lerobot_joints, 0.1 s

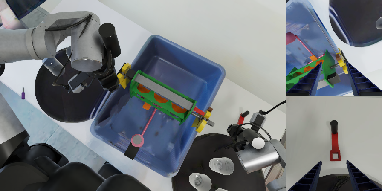R joints -83 -69 91 -95 -69 44 -35, 503 -260 49, 47 5 -88, 8 -100 -1, 59. L joints -110 92 -83 -115 113 87 -115, 327 258 251, -1 0 -100, 42 91 0, 58. Camera 190 22 935, 23 16 -96, 57 -82 0
{"right_j1.pos": -83.4, "right_j2.pos": -68.7, "right_j3.pos": 91.5, "right_j4.pos": -94.6, "right_j5.pos": -69.0, "right_j6.pos": 44.5, "right_j7.pos": -35.4, "right_grip.pos": 57, "left_j1.pos": -109.7, "left_j2.pos": 91.8, "left_j3.pos": -83.3, "left_j4.pos": -114.8, "left_j5.pos": 113.0, "left_j6.pos": 86.8, "left_j7.pos": -114.9, "left_grip.pos": 56}

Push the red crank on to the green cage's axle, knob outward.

{"right_j1.pos": -82.7, "right_j2.pos": -67.3, "right_j3.pos": 91.7, "right_j4.pos": -92.0, "right_j5.pos": -69.2, "right_j6.pos": 43.5, "right_j7.pos": -36.4, "right_grip.pos": 58, "left_j1.pos": -109.7, "left_j2.pos": 91.8, "left_j3.pos": -83.3, "left_j4.pos": -114.8, "left_j5.pos": 113.0, "left_j6.pos": 86.8, "left_j7.pos": -114.9, "left_grip.pos": 58}
